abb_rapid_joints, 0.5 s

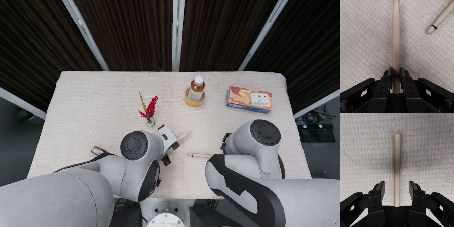R joints -2 -6 0 -168 -1 161 50, 332 -264 73, -1 0 -100, -99 11 1, 44. L joints -30 9 -9 -156 -23 176 -6, 356 -14 58, 12 -17 -98, -82 -58 0, 14. Camera 229 -38 788, 37 -2 -93, -3 -100 1
T_ROB_R: MoveAbsJ [-1.9,-6.4,-0.3,-168.1,-0.8,161.3,49.9], vmax, fine, tool0;
T_ROB_R: g_MoveTo 43.7;
T_ROB_L: MoveAbsJ [-29.9,9.4,-9.3,-155.7,-23.2,176.2,-6.2], vmax, fine, tool0;
T_ROB_L: g_MoveTo 13.6;

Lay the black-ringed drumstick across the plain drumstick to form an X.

T_ROB_R: MoveAbsJ [-1.9,3.5,-0.4,-167.1,-1.2,170.2,50.2], vmax, fine, tool0;
T_ROB_L: MoveAbsJ [-26.7,14.8,-13.0,-154.6,-25.6,180.6,-3.6], vmax, fine, tool0;
T_ROB_L: g_MoveTo 0.1;
